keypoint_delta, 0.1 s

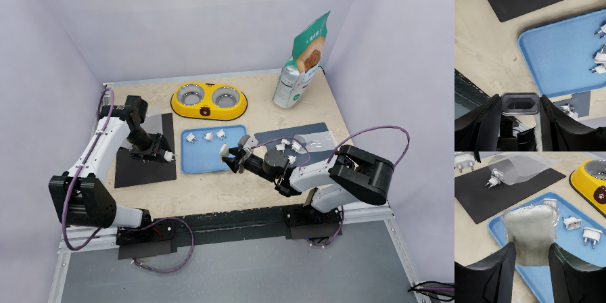R -18 745 403, -86 1 51, 51 -1 86, 34. L -233 732 394, 14 99 5, 17 -8 98, 38. Camera 889, -2 87 49, 100 2 0

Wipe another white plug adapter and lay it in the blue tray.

R500500500517500530483501471 L566468519520497462527493538
